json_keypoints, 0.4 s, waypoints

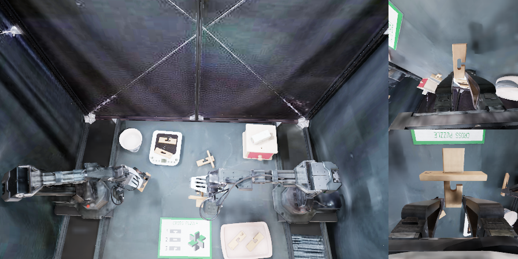R 13 -22 198, 0 30 -95, 3 95 30, 28. L 88 234 77, 16 -45 -88, 55 78 -30, 28. Camera -222 7 1257, 43 0 -90, 2 -100 1
{"right": {"points": [12.6, -58.2, 312.0, 11.8, -44.6, 190.4, 13.4, 1.3, 205.1]}, "left": {"points": [68.1, 288.9, 182.5, 101.1, 253.1, 70.1, 74.7, 215.6, 84.6]}}

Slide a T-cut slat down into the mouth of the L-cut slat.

{"right": {"points": [12.6, -58.2, 312.1, 12.2, -31.3, 194.7, 12.8, -12.2, 200.8]}, "left": {"points": [44.7, 290.2, 178.1, 65.6, 211.4, 89.5, 60.2, 197.5, 102.8]}}
